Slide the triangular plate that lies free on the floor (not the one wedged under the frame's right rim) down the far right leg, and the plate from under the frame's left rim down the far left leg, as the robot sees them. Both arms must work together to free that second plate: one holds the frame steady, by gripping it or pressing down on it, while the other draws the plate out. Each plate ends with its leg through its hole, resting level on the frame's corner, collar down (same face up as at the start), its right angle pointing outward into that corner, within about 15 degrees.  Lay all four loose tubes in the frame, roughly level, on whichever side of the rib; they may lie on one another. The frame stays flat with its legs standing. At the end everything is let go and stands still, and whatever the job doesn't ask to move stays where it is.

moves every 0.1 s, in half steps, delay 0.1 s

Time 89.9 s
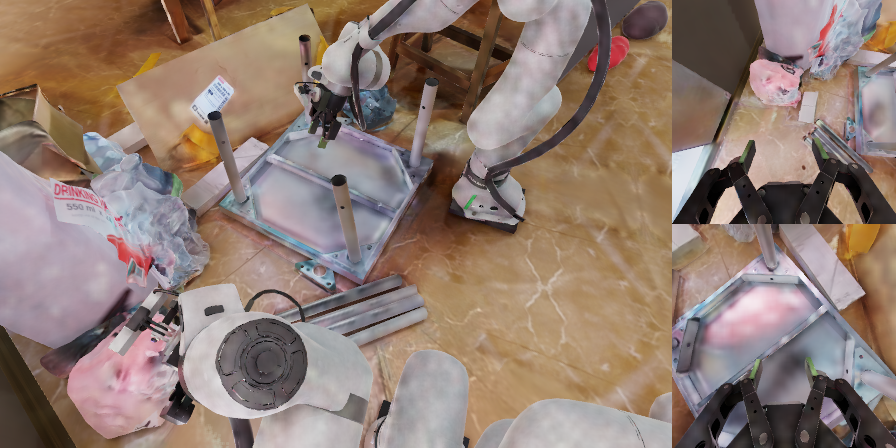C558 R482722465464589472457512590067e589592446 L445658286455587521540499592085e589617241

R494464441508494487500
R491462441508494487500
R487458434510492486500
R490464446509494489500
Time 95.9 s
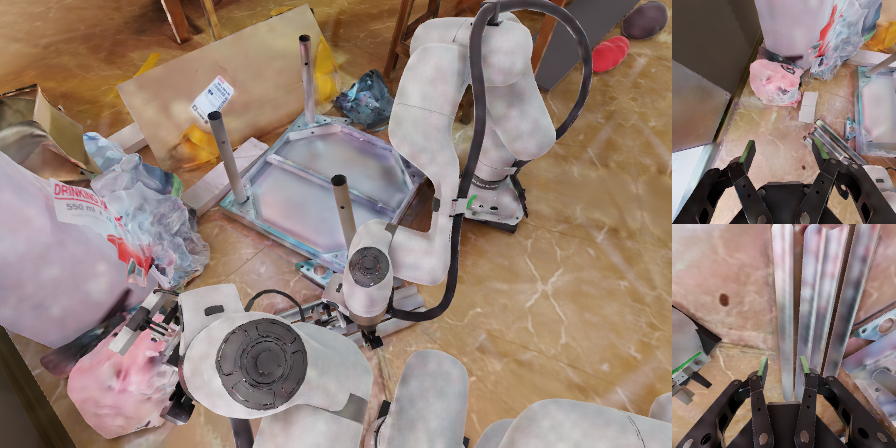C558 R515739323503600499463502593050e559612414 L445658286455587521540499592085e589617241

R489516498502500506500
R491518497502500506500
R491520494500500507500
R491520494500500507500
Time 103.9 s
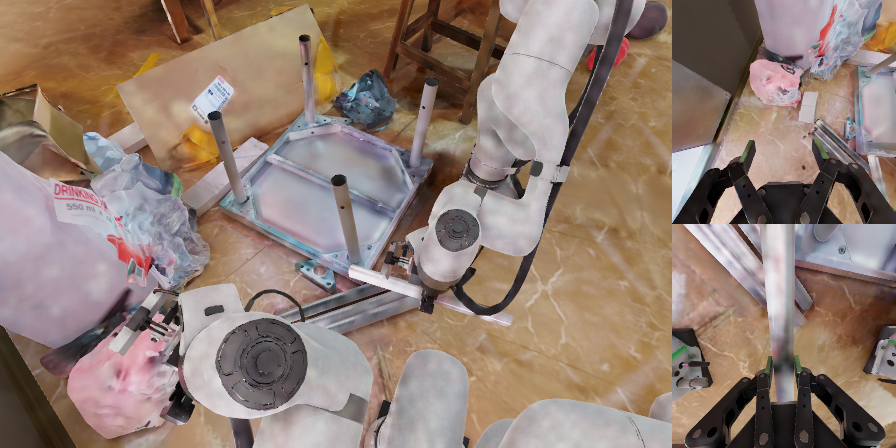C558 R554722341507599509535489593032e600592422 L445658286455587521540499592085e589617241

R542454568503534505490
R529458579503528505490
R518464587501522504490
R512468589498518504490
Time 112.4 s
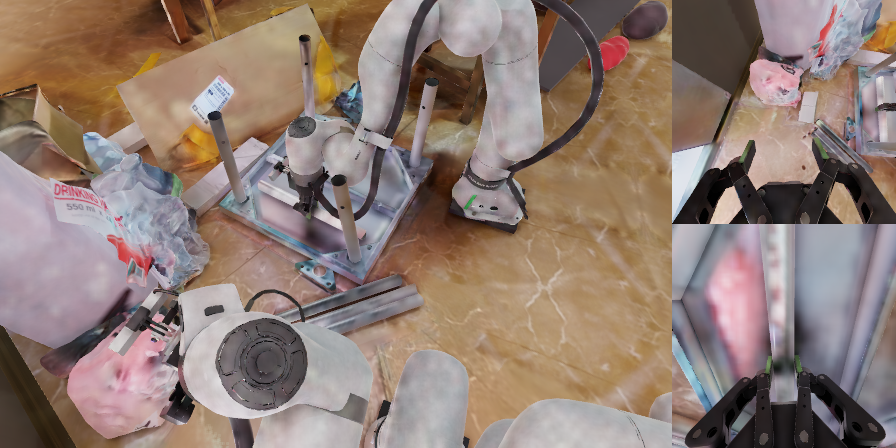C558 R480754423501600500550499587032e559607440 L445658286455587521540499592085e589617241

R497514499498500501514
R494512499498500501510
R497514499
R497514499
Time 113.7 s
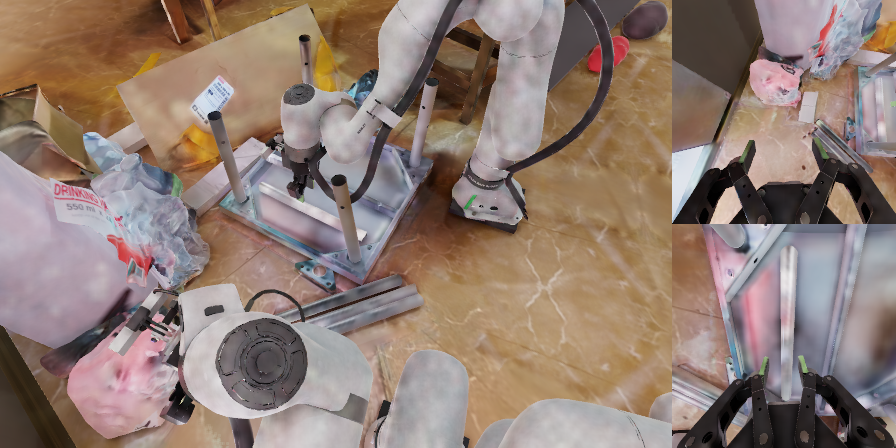C558 R476728422497600499545502589046e574597439 L445658286455587521540499592085e589617241

R496434401492470496500
R498460397496472493500
R498480422494478492500
R498484422496478491500
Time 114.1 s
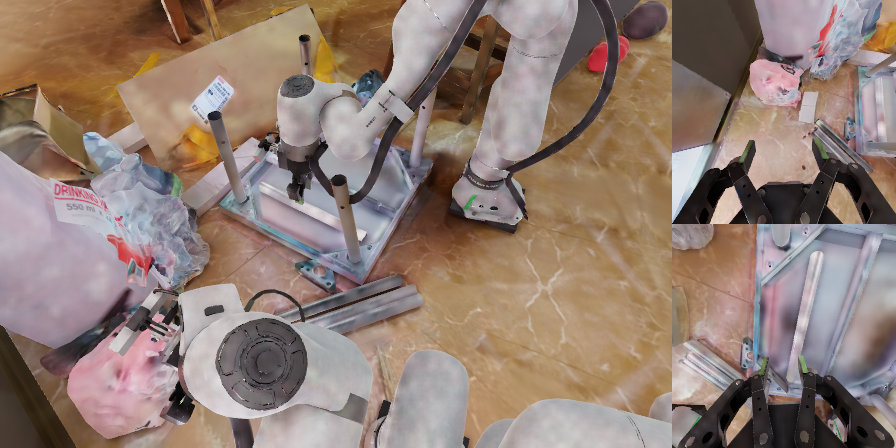C558 R477717409497600498532503595046e580595436 L445658286455587521540499592085e589617241

R498488419497476492500
R496488406499474491500
R495494421499478491500
R494498420500478493500
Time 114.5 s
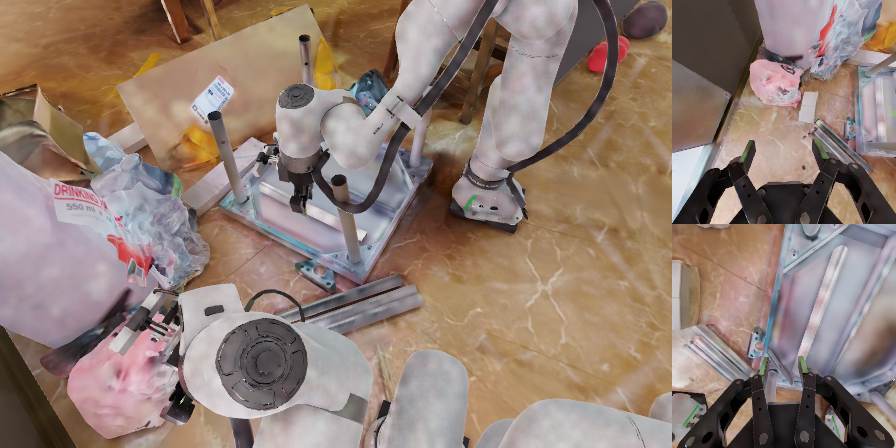C558 R479714398498600499523502597046e580595434 L445658286455587521540499592085e589617241

R493502418500478493500
R495504407502476492500
R493504422502482492500
R497506417502482492500
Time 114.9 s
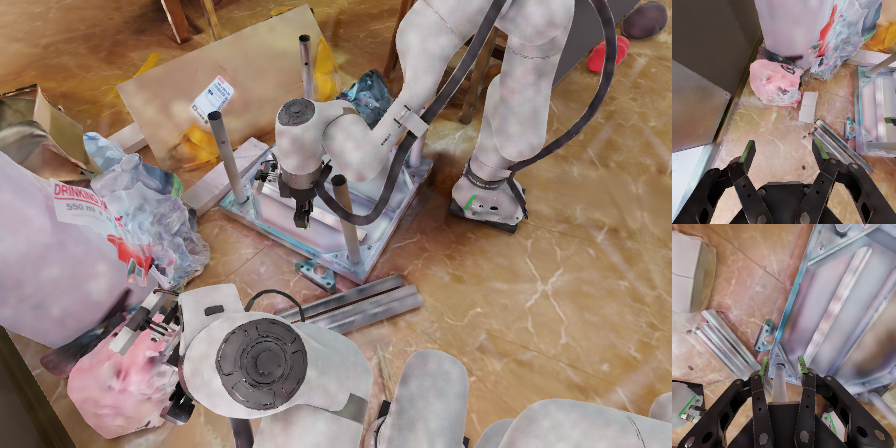C558 R480713387499600500513500599046e579596432 L445658286455587521540499592085e589617241

R503508416502482492500
R506510406502480492500
R503510423500484493500
R509514421500484493500
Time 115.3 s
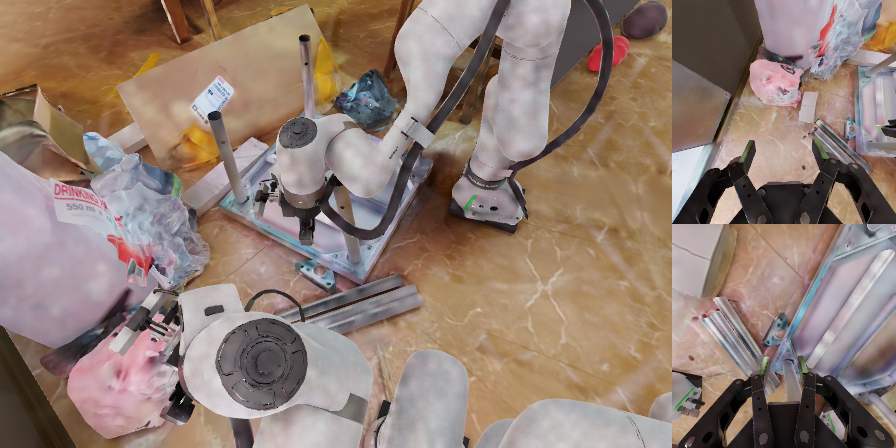C558 R483713375500600502503498600046e576597430 L445658286455587521540499592085e589617241

R514518421500482493500
R521522413500480493500
R516518427500484493500
R521522428498484494500
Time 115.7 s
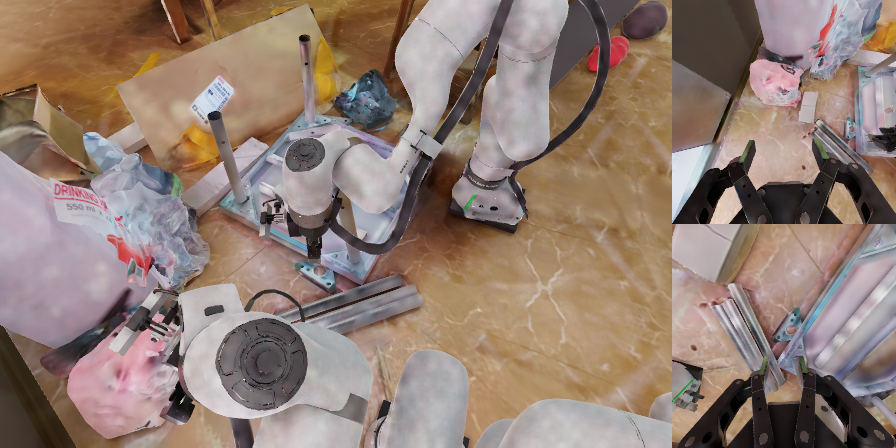C558 R487715365501600502494498600046e574598427 L445658286455587521540499592085e589617241

R525524427498484494500
R533530420499482496500
R522526432499486496500
R528530430498486497500
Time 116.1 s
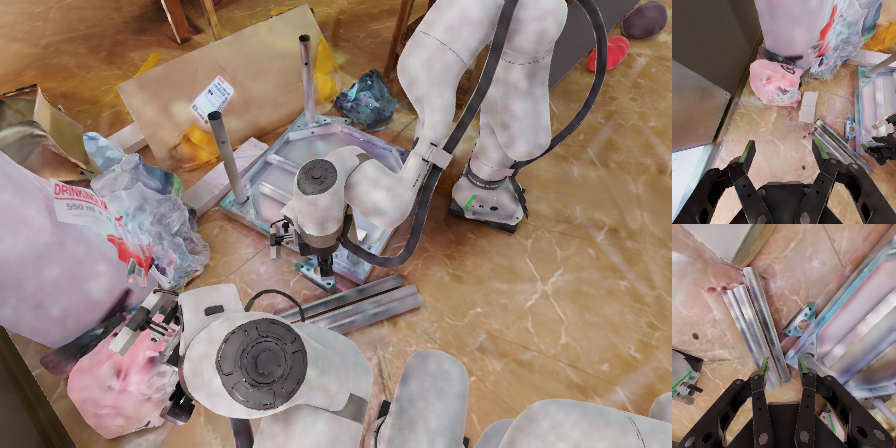C558 R493718356502600503486497599046e573600425 L445658286455587521540499592085e589617241

R531536431496486498500
R539540425494484499500
R531536438494488499500
R536544442494488499500
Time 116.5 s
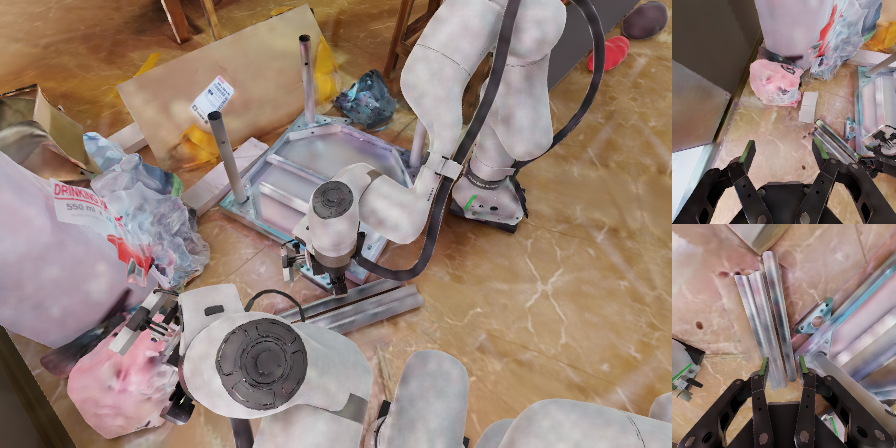C558 R500721347501600503479497598046e571601422 L445658286455587521540499592085e589617241

R541550446496486501500
R547558441496486501500e483518471
R540548451494488499500
R533554456496490498500
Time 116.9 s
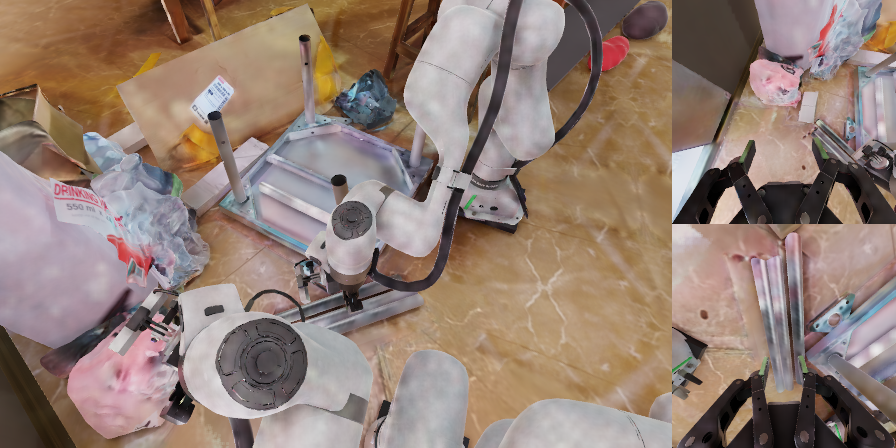C558 R507727340500600502472498596046e570602420 L445658286455587521540499592085e589617241

R521556467497492499500
R514560471497494499500
R513560472
R511554473497496499500
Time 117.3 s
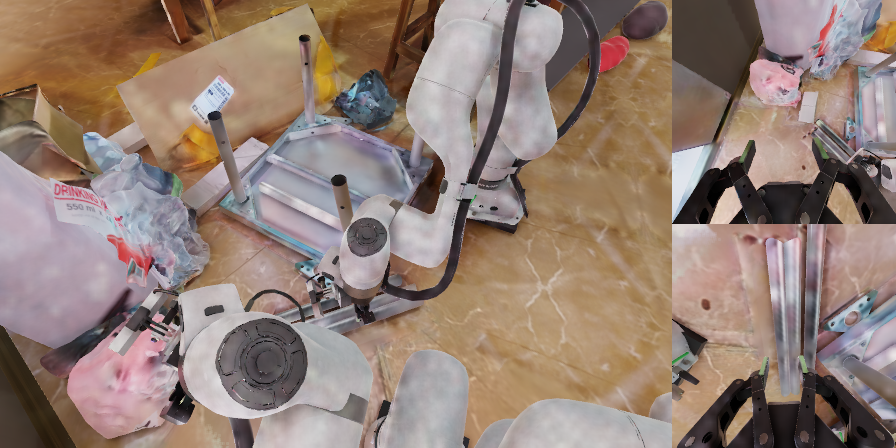C558 R512733335500600501468499595046e569604417 L445658286455587521540499592085e589617241

R504540478
R499534484
R497530488
R493530490
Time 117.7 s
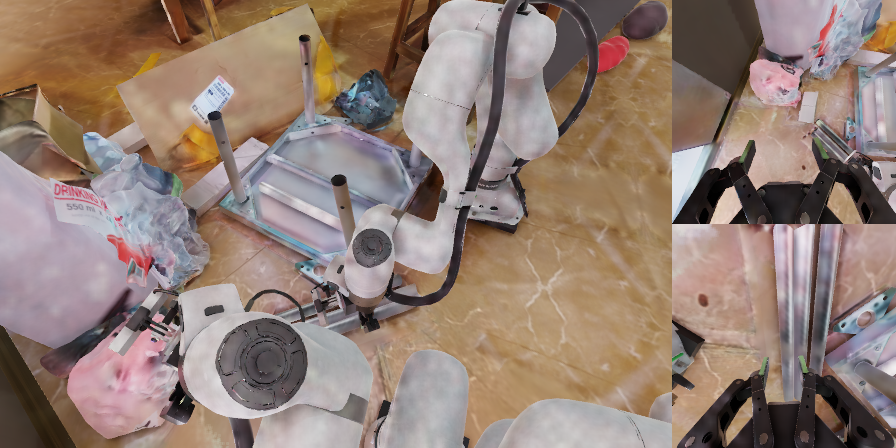C558 R514738333500600501466499594046e567606415 L445658286455587521540499592085e589617241

R495532489
R497534488
R497534488
R497530488
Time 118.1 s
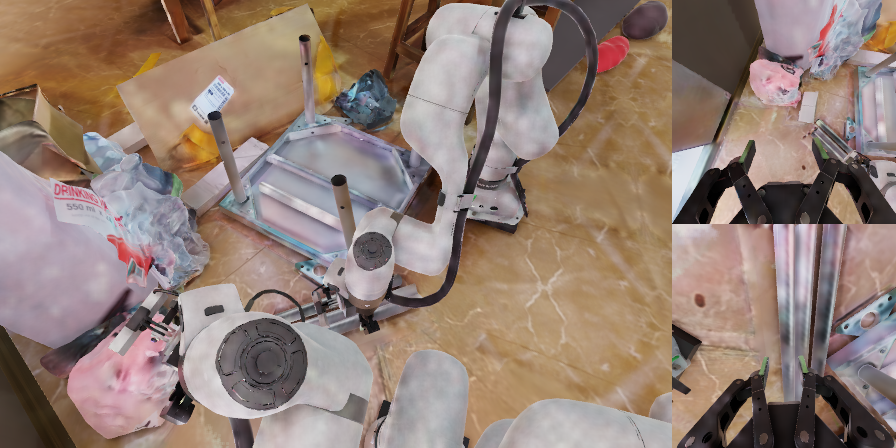C558 R514741333499600501466499594046e565607414 L445658286455587521540499592085e589617241

R495524489
R493518490
R493514490
R492512491
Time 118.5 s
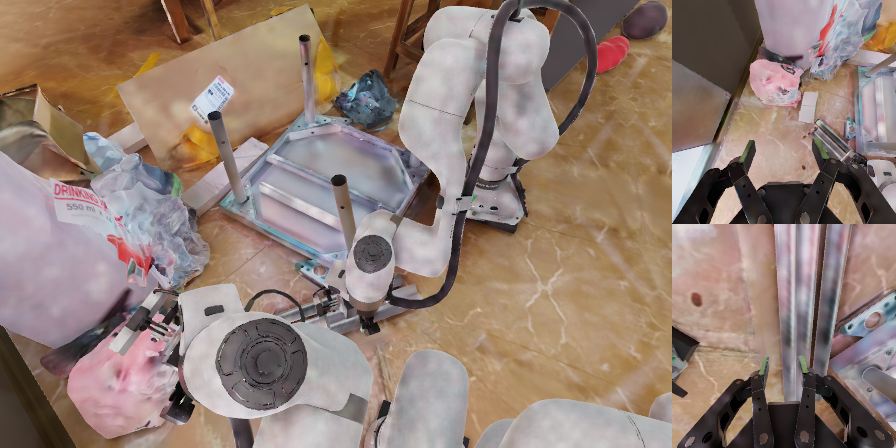C558 R514743333500600501466499594046e564608413 L445658286455587521540499592085e589617241

R493512490
R494510492
R494506492
R496502493
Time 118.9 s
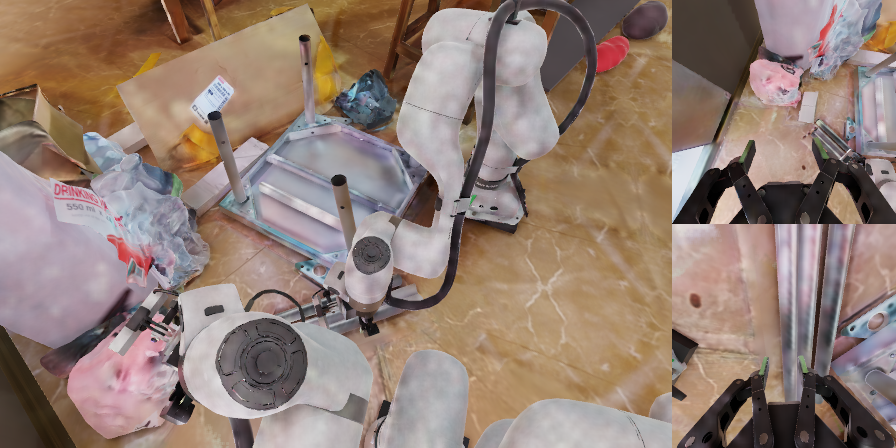C558 R514744333500600500466500594046e564609413 L445658286455587521540499592085e589617241

R495498496
hold
hold
R502498503
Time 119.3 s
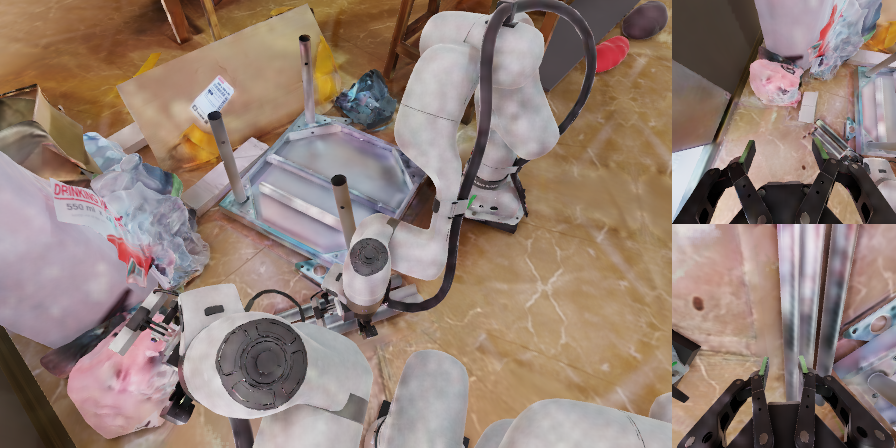C558 R513744331500600500466500594046e563609413 L445658286455587521540499592085e589617241

R502498503
R502498503
R502498503
R502498503
R502498503
R502498503
R502498503
R502498503
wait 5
R501512502500498500506
R503526501500498500506
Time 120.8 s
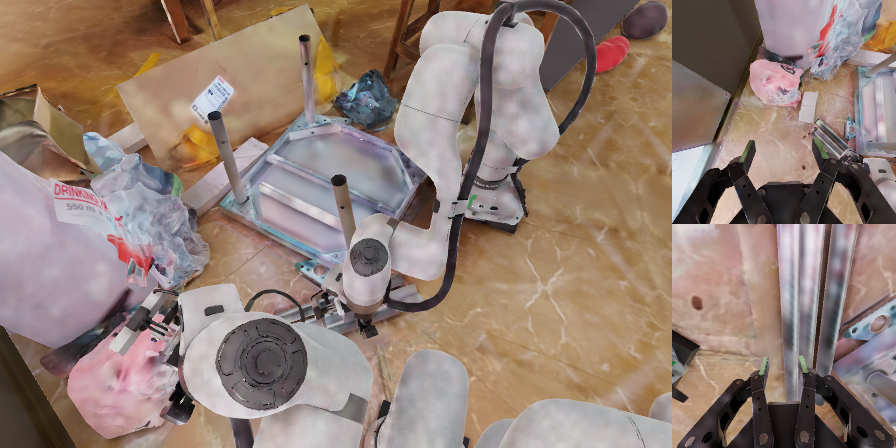C558 R513745332500600500466500594046e563610412 L445658286455587521540499592085e589617241

R504536499500500500506
R503544498
R504546495
R502542492
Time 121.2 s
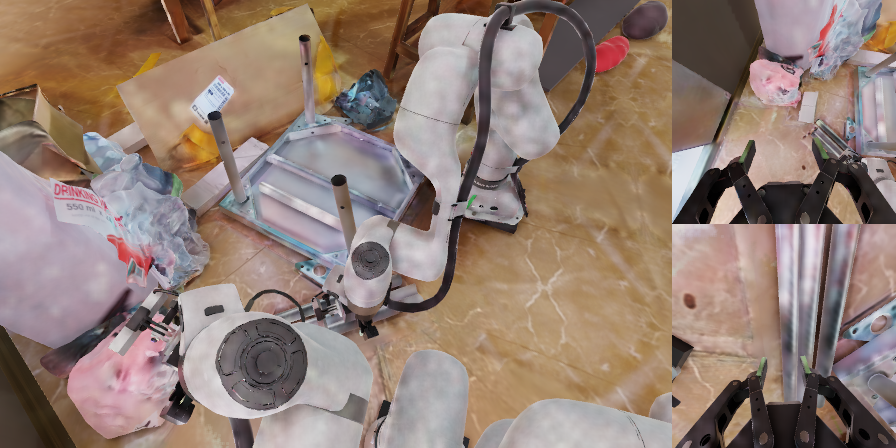C558 R514747333500600502465498594052e562610412 L445658286455587521540499592085e589617241

R498538489
R497536488
R495534489
R495534489
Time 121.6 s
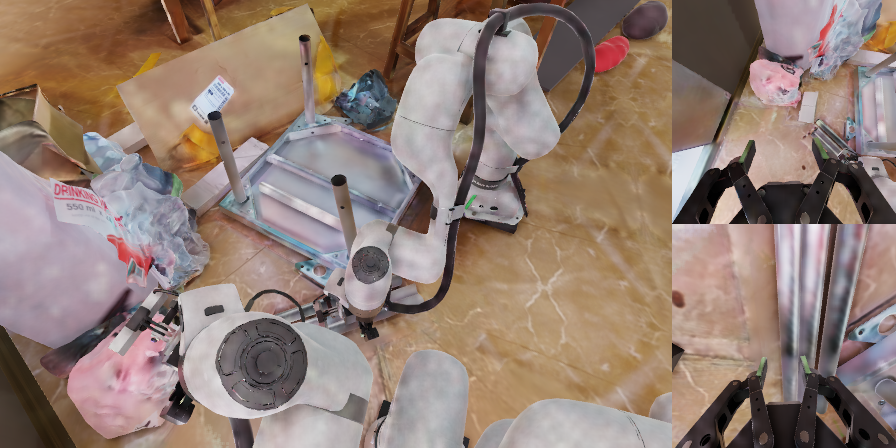C558 R514751333500600503465498594052e561612411 L445658286455587521540499592085e589617241

R495534486
R495536486
R495530486
R495530486
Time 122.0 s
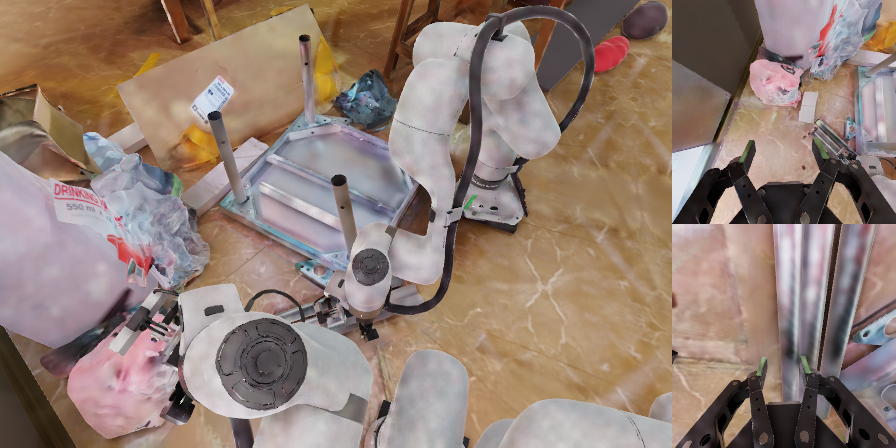C558 R515754333500600502465498594052e560613410 L445658286455587521540499592085e589617241

R494532487
R494530487
R494526487
R493522486
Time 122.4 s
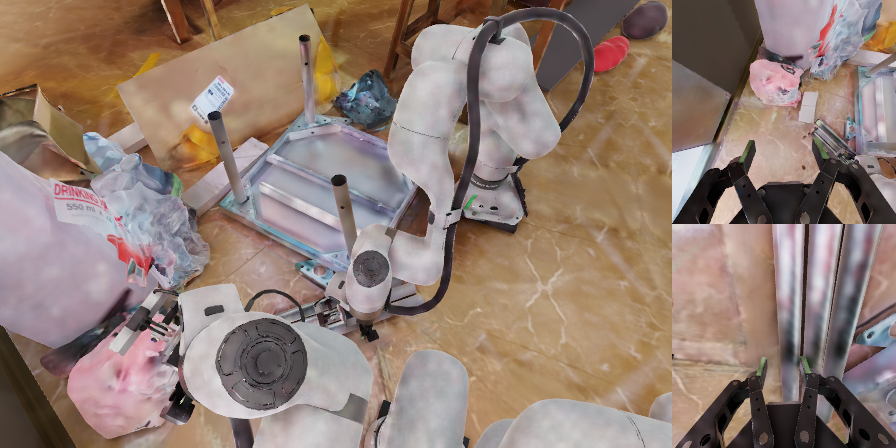C558 R515755333500600502465498594052e559614409 L445658286455587521540499592085e589617241

R493520486
R493518486
R494518487496500501460
R495516489496500501460
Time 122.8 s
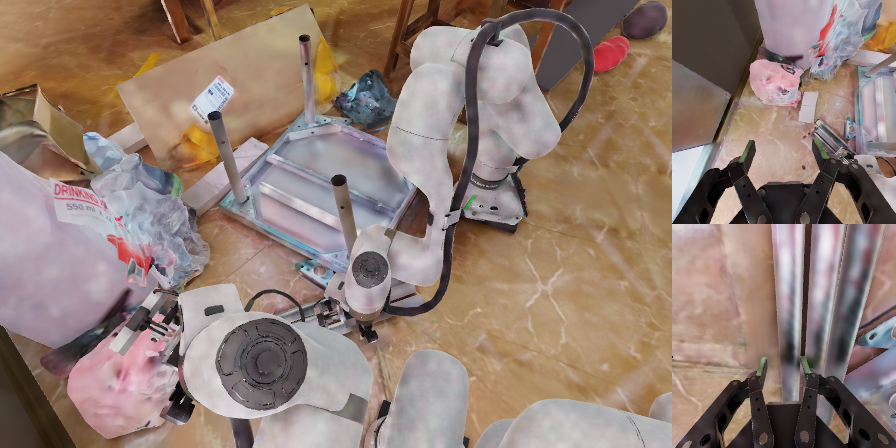C558 R514756333500600502466498594052e558615409 L445658286455587521540499592085e589617241

R496512491497500499460
R498506494497500499464
R501504497499500498469
R502504499499500498468
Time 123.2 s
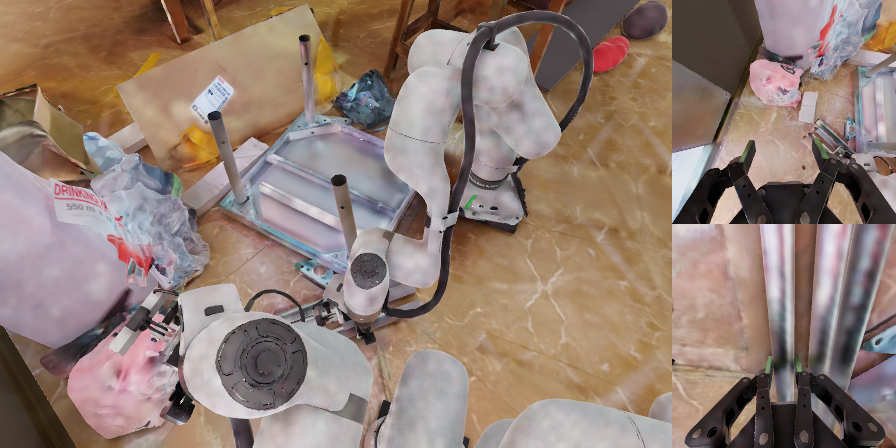C558 R513757332500600500466499594032e558616409 L445658286455587521540499592085e589617241

R503504501499500498468
R503504501
R503504501
R503504501
R503504501
R503504501
R503504501
R503504501
R503504501
R503504501
R503504501
R503504501
R503504501
R506482501
R508460504
R523420513
R538378525
R561346548503500498490
R556366558507498500490
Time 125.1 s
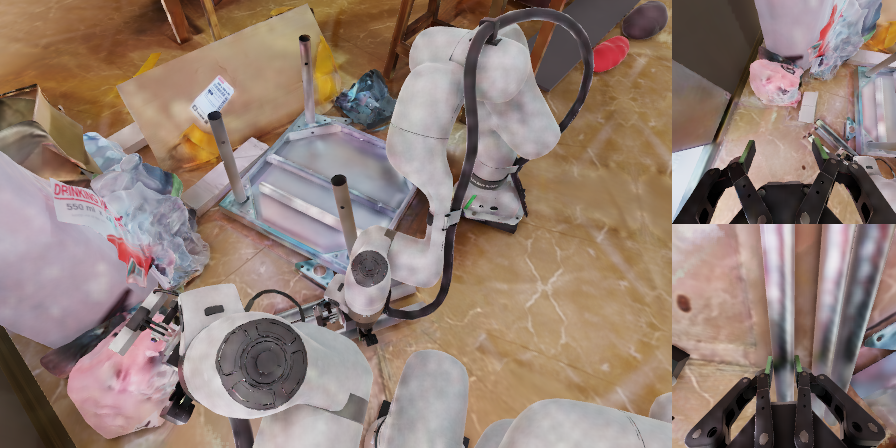C558 R515752329501600498467502594032e560613410 L445658286455587521540499592085e589617241

R573366579510496500490
R589374592510496500490
R577404581507496500490
R583400591508496502490
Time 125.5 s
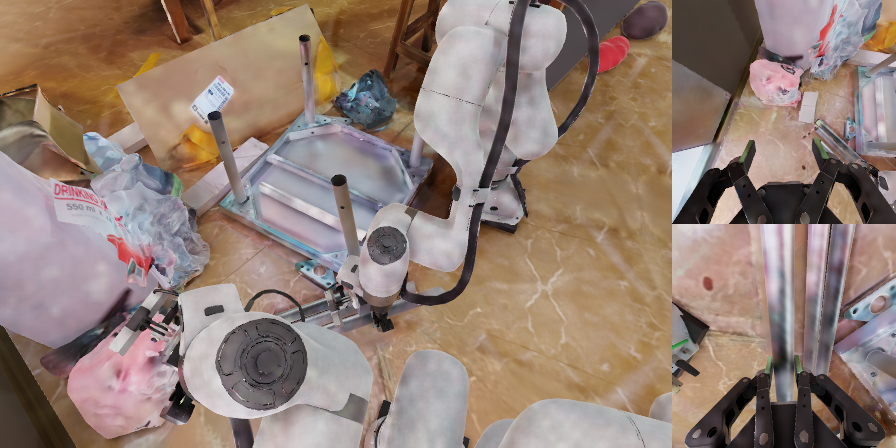C558 R523736333502600499466502594032e572602416 L445658286455587521540499592085e589617241

R593398599508498502490
R607390608510498500490
R581410595511498505490
R582408604510498508490
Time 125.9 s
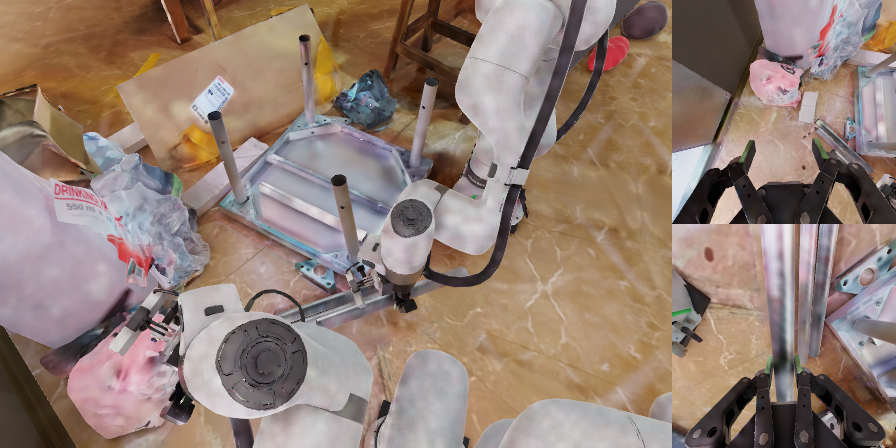C558 R536724341505600500465502594032e590594421 L445658286455587521540499592085e589617241

R589408609509500506490
R600400618507500503490
R575418596506500505490
R577412600504502507490
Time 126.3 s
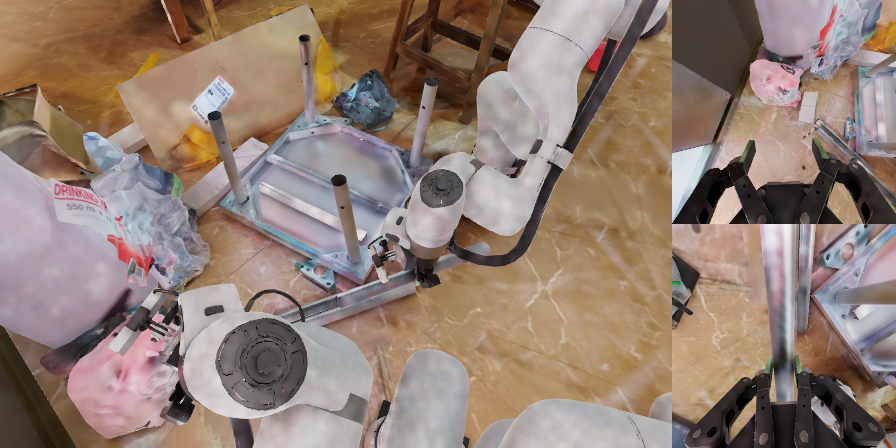C558 R547713351505600504465498594032e613591427 L445658286455587521540499592085e589617241

R577412610503504505490
R584406627501508502490
R564426602498506501490
R555434596495506503490
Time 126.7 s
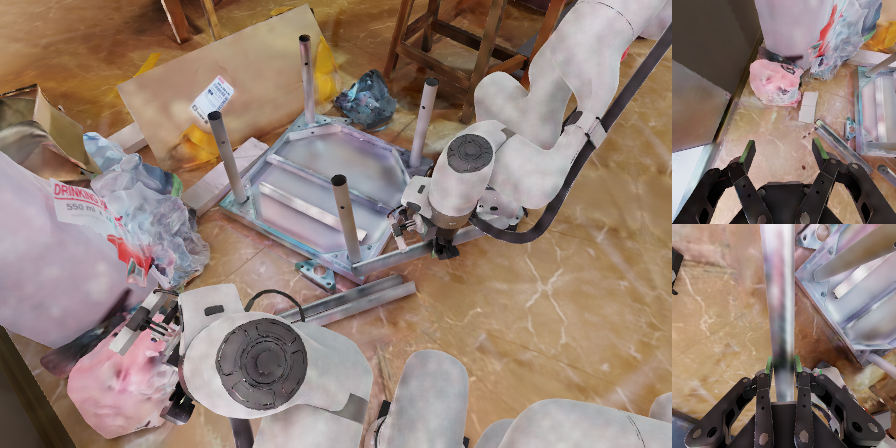C558 R556702364505600508468494595032e633593436 L445658286455587521540499592085e589617241

R547444591494506502490
R547448594494508499490
R540458577494506499490
R535460580493508500490
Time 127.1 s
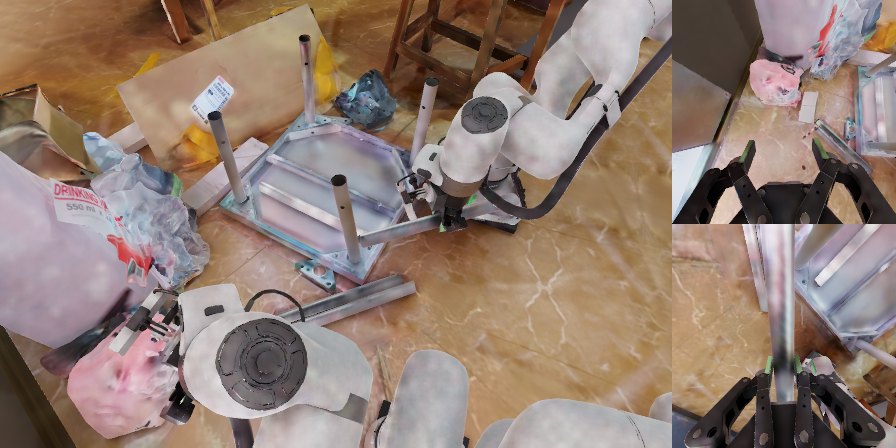C558 R560694376504600508473493596032e647599444 L445658286455587521540499592085e589617241

R530460586494510502490
R526458599494512499490
R521464585496510501490
R510468593497510502490
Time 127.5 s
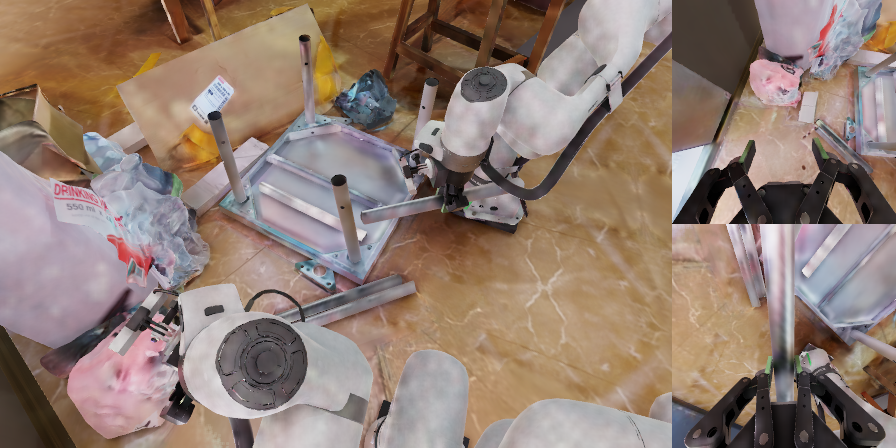C558 R562689386506600506479495598032e655604449 L445658286455587521540499592085e589617241

R500472599498512504490
R493472611498516504490
R495478593497512502490e566556487
R494482594497514502490e560550478
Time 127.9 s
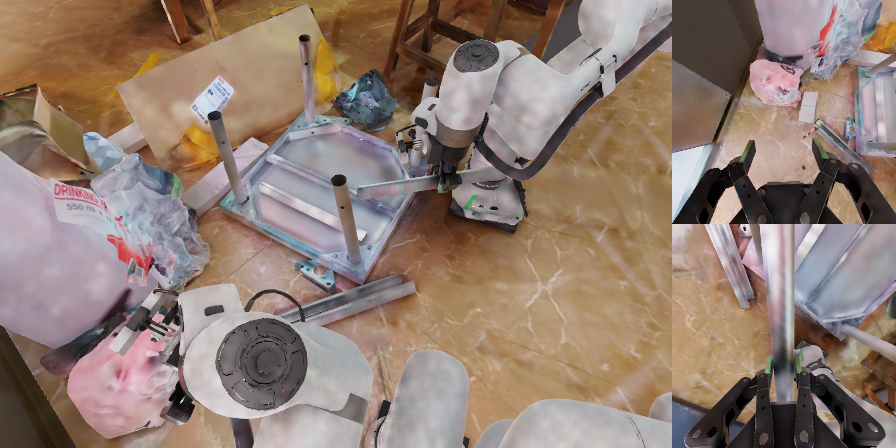C558 R559685397506600505487496599032e660608451 L445658286455587521540499592085e589617241

R490486596498514504490
R484488605499516503490
R493490587498512501490
R490498584497514502490
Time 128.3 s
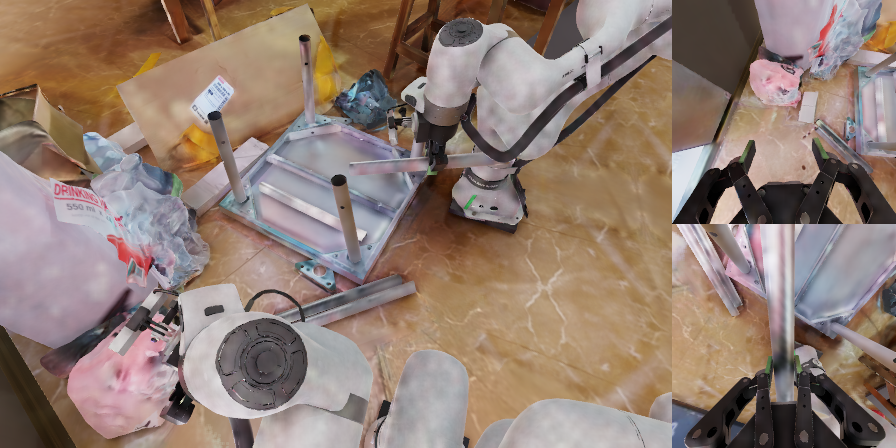C558 R555684409506600504496496600032e663610448 L445658286455587521540499592085e589617241

R488504586497514502490
R482508594498516504490
R485508578498512504490
R478516575498512504490
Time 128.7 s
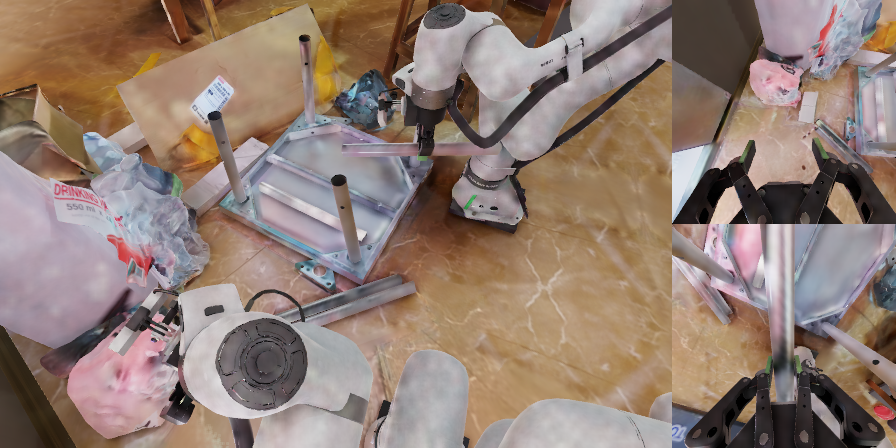C558 R551684420507600503505497600032e663610445 L445658286455587521540499592085e589617241

R471522575499512503490
R463530581499514503490
R470526566498512501490
R469532565497512499490
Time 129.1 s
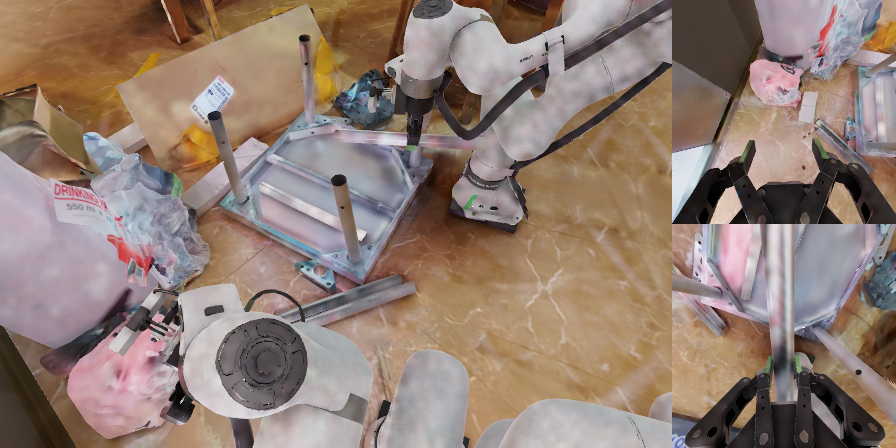C558 R546687431505600502514497599032e661608441 L445658286455587521540499592085e589617241

R464538565499512498490
R459544571500512500490
R470536559500510500490
R469540557500510500490
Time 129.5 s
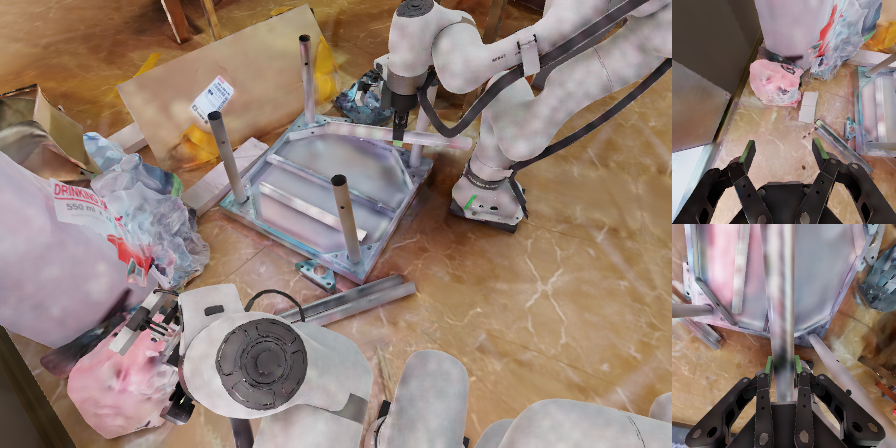C558 R539692439504600501522498598032e654603439 L445658286455587521540499592085e589617241

R466544560498510501490
R459548564498512501490
R469540555498508501490
R469544555500508500490
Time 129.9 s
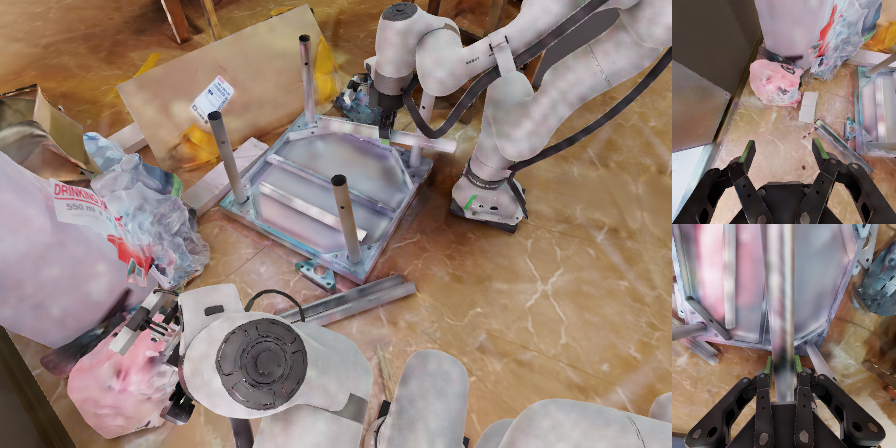C558 R533699447503600500529499596032e645598437 L445658286455587521540499592085e589617241

R464546554500508500490
R457550558501510502490
R466540550500508500490
R464544551500508500490
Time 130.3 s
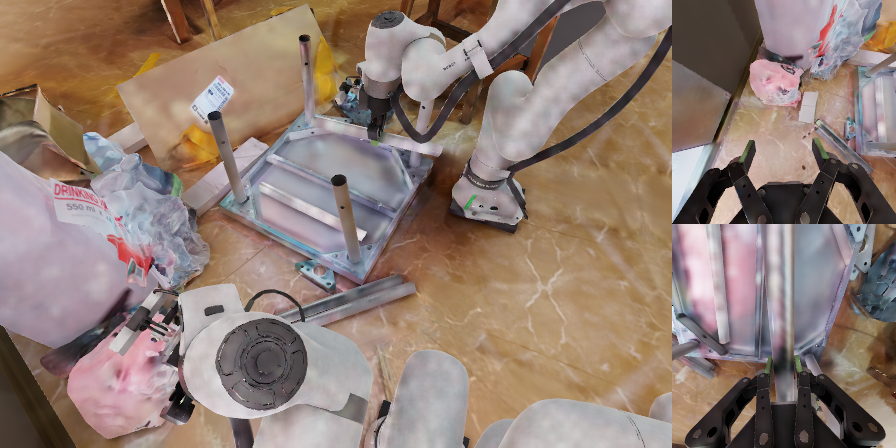C558 R527708454502600500534499594032e634594437 L445658286455587521540499592085e589617241

R460546551500510500490
R453552556500510500490
R463542549502508499490
R465548548502508499490
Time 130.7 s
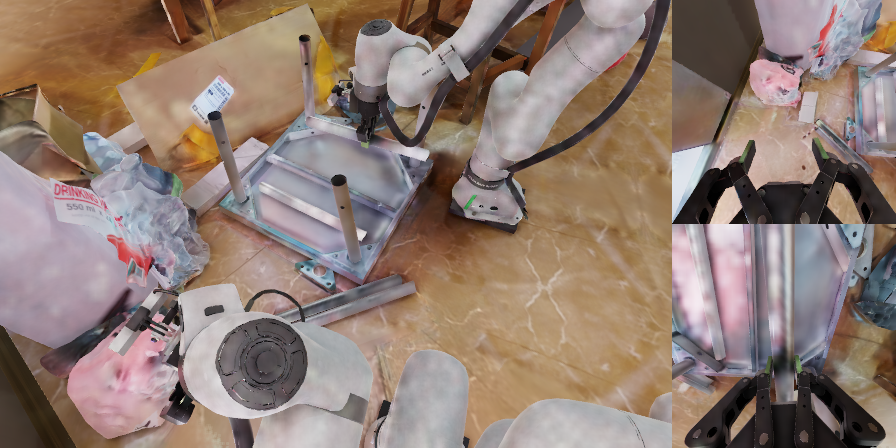C558 R521716460501600500540500592032e621591439 L445658286455587521540499592085e589617241

R462554547500508500490
R460560549501510502490
R468548541500510500490
R471554539500508500490
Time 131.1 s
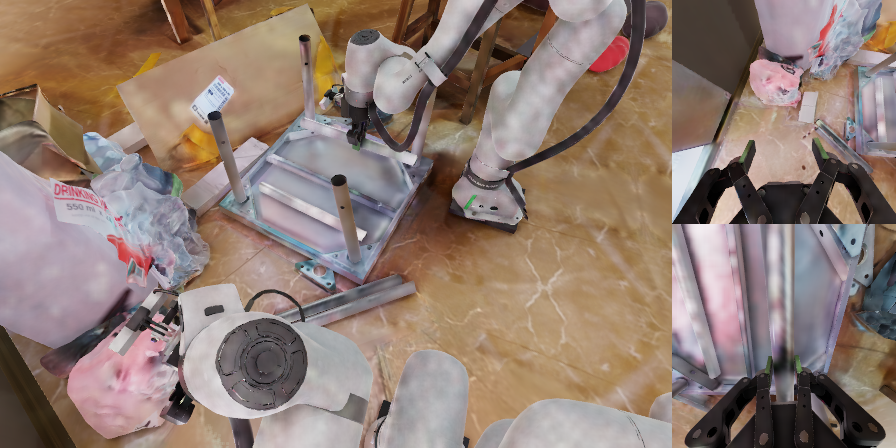C558 R516725466501600500544499590032e607590442 L445658286455587521540499592085e589617241

R470560535500510500490
R469568536498510501490
R476556528498510501490
R480556521496508501490
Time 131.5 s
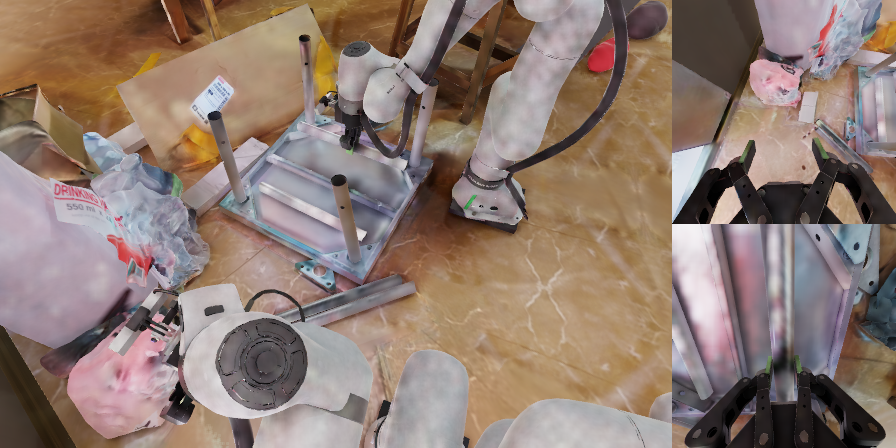C558 R511736471501600502547498589032e593591445 L445658286455587521540499592085e589617241

R486552515496506501490
R488546511497506502490
R491538508
R495530506
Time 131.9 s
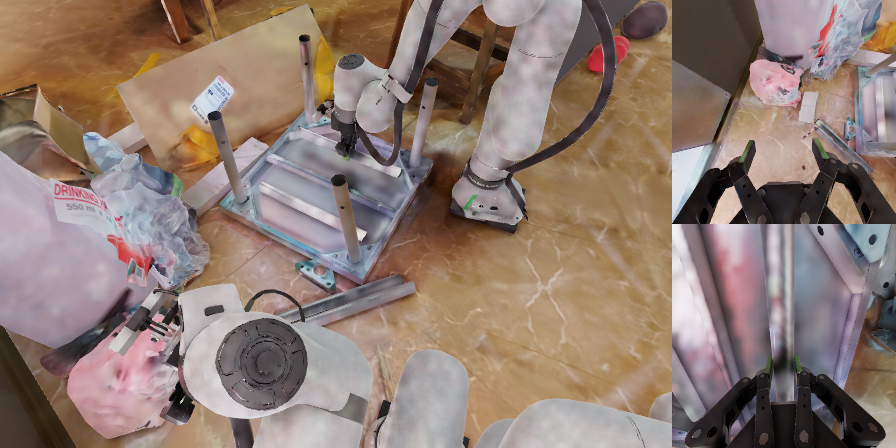C558 R509745473501600502549498587032e582595447 L445658286455587521540499592085e589617241

R496520505
R497514502
R498504501
R499502498
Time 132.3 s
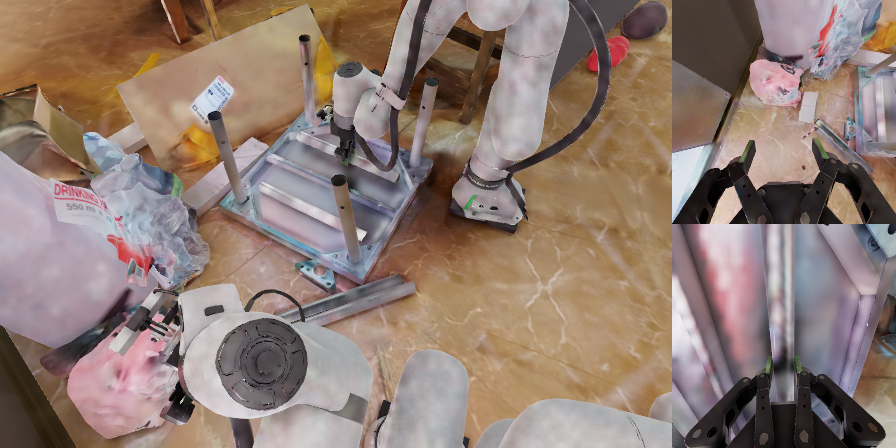C558 R509751474501600502550497586032e576597448 L445658286455587521540499592085e589617241

R499502498
R499504498
R499506498
hold
